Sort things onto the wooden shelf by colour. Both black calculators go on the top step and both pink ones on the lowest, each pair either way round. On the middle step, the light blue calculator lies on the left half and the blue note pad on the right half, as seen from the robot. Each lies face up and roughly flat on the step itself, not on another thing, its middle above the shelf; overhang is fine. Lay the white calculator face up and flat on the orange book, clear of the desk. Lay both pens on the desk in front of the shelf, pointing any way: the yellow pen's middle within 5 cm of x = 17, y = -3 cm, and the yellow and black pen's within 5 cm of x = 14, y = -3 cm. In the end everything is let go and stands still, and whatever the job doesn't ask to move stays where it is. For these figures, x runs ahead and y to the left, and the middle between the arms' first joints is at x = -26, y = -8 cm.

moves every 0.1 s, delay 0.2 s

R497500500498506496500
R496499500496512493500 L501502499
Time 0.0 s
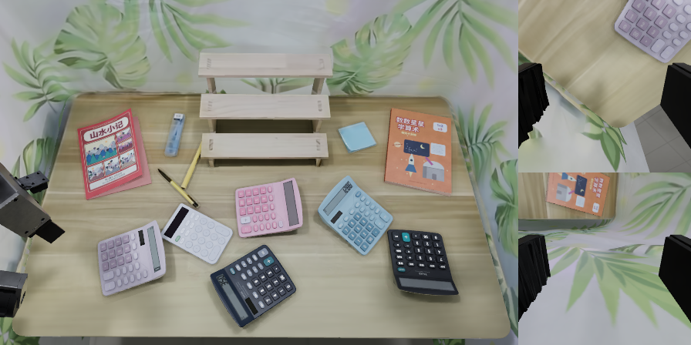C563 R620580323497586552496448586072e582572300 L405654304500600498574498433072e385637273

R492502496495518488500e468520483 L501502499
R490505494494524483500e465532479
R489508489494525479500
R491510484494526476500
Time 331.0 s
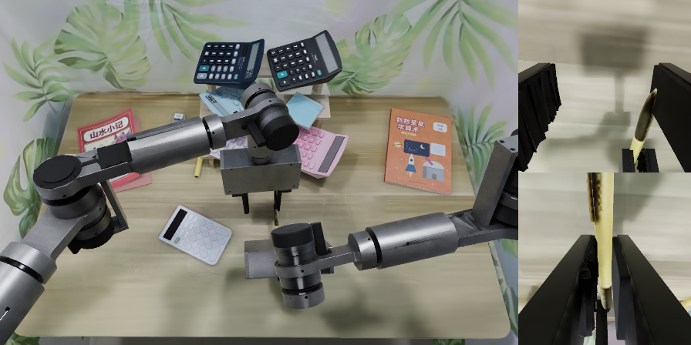C563 R511685304496587549400499494009e580609290 L502685322503599485600498508056e439605298

R499501496 L498500505501496501500
R500500496 L498500504501496501500
R500500496 L498499504501496501500
R500501496 L498499505501496501500
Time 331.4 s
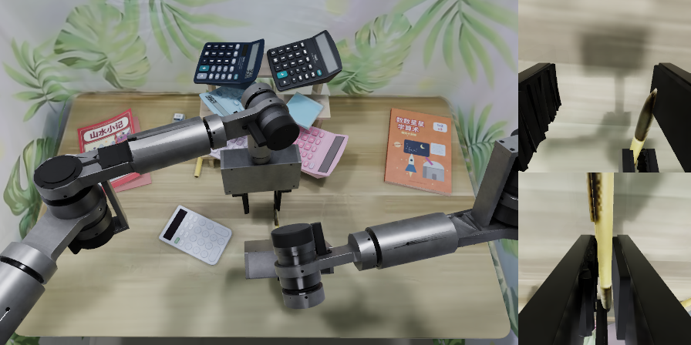C563 R511685304496587549400499494009e580609290 L502685322503599484600499508056e439605298

R500501496 L498500505501496501500
R499501496 L498500504501496501500
R499501496 L497500505502496501500
R500501496 L498500505502496501500
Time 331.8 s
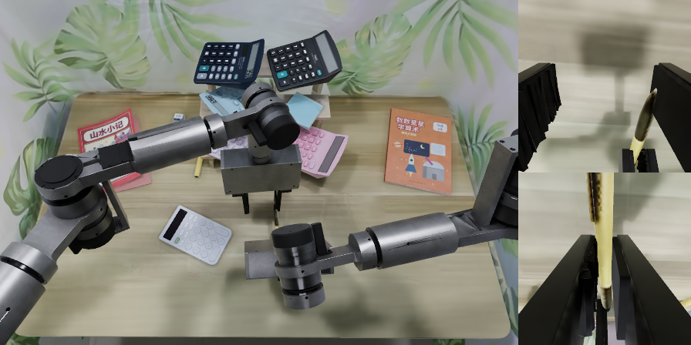C563 R511685304496587549400499494009e580609290 L502685322503599484600499508056e439605298

R500501496 L498500505501496501500
R500501496 L497500505501496501500
R499500497 L498500504501496501500
R499501497 L498500504501496501500
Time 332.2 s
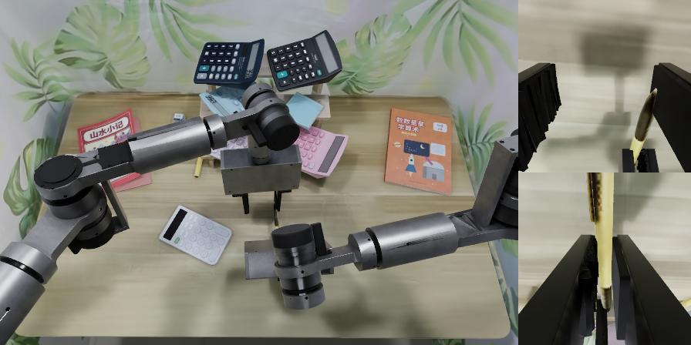C563 R511685304496587549400499494009e580609290 L502685322503599484600499508056e439605298

R500501496 L498500505501496501500
R500500496 L498500505501496501500
R500501496 L498499505501496501500
R500501496 L497500505502496501500
R499500496 L498500505502496501500
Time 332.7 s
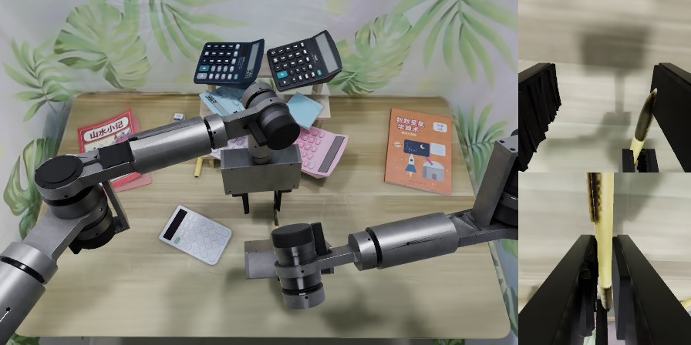C563 R511685304496587549400499494009e580609290 L502685322503599484600499508056e440605298

R499501496 L498499505501496501500
R500501496 L498500505501496501500
R500501496 L497500505501496501500
R500501496 L497500504501496501500
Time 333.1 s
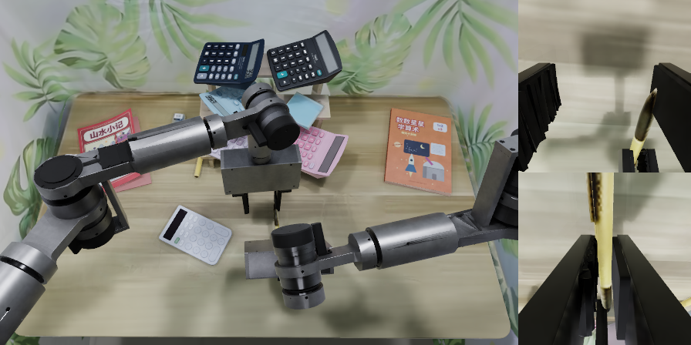C563 R511685304496587549400499494009e580609290 L502685322503599484600499508056e439605298

R499501496 L498500504501496501500
R499501496 L498500505501496501500
R500500496 L498500505502496501500
R500500496 L498499504502496501500
R499501496 L497500505501496501500
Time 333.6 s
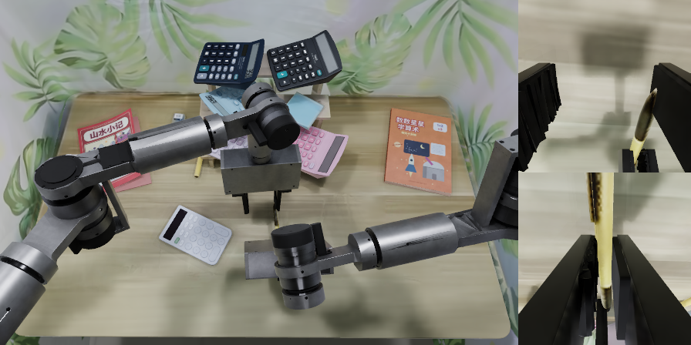C563 R511685304496587549400499494009e580609290 L502685322503599484600499508056e440605298

R499501496 L498500505501496501500
R500501496 L498500505501496501500
R500501496 L498500505501496500500
R500501496 L498500505501496501500
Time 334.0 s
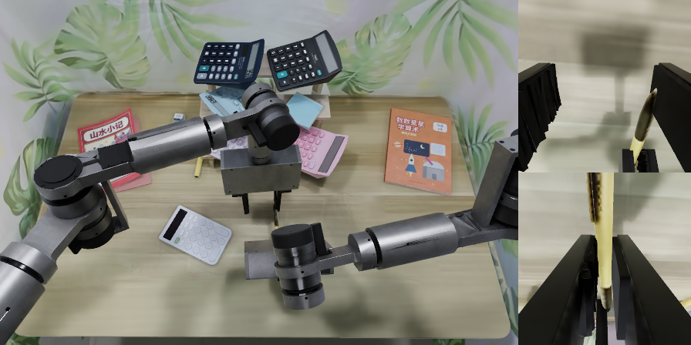C563 R511685304496587549400499494009e580609290 L502685322502599484600499508056e439605298

R500501496 L497500505501496501500
R499500496 L498499504502496501500
R499501496 L498500504502496501500
R500501496 L498500505501496501500
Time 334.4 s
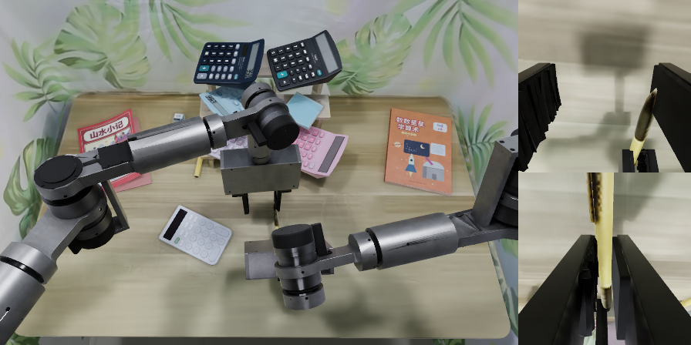C563 R511685304496587549400499494009e580609290 L502685322503599484600499509056e439605298

R500501496 L498500505501496501500
R500501496 L498500505501496501500
R500500496 L497499505501496501500
R499501496 L498499505501496501500
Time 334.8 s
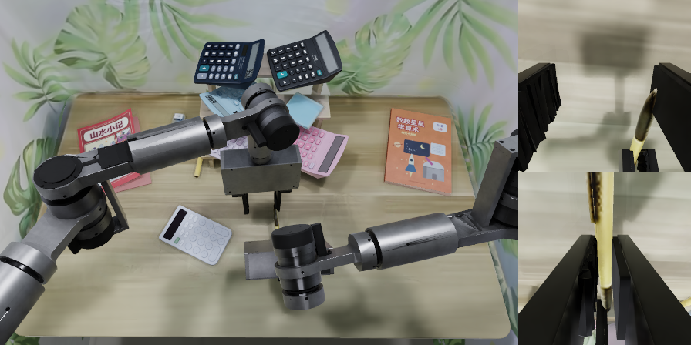C563 R511685304496587549400499494009e580609290 L502685322503599484600499508056e439605298

R499501496 L498500505501496501500
R500501496 L498500504501496501500
R500501496 L498500504502496501500
R500501496 L498500505502496501500
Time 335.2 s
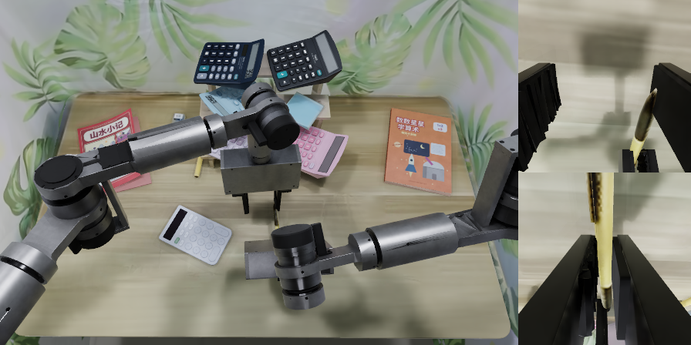C563 R511685304496587549400499494009e580609290 L502685322503599484600499508056e439605298

R499501496 L497500505501496501500
R499501496 L498500505501496501500
R500501496 L498500505501496501500
R500501496 L498500504501496501500
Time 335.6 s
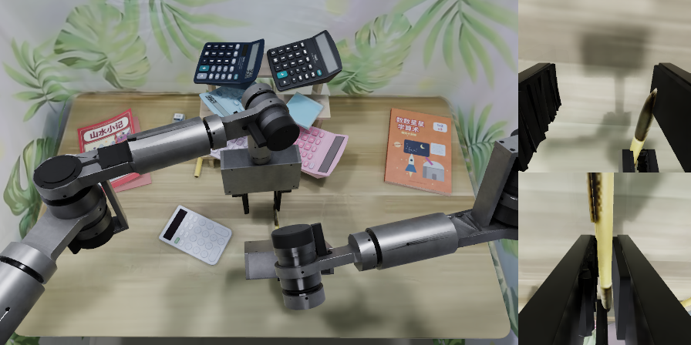C563 R511685304496587549400499494009e580609290 L502685322503599485600499508056e439605298

R500500496 L498499504501496501500
R500500496 L498499505501496501500
R499501496 L498500505501496501500
R499501496 L498500505501496500500
R500501496 L498500505502496500500
